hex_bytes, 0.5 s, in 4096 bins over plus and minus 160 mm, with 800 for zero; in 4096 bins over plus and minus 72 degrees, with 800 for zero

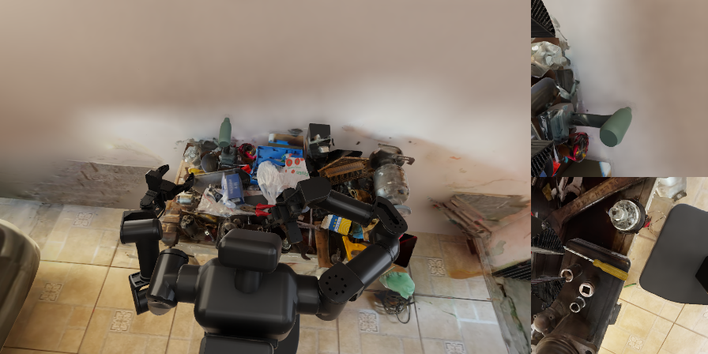R 44 1118 455, -28 96 4, -91 -25 -31, 26. L -327 1017 663, 31 27 91, 95 1 -32, 105. Camera 1258, 2 85 53, 100 -2 0

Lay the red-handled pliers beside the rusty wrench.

64D7707C97FA8CC40DBC4800800800800800800000
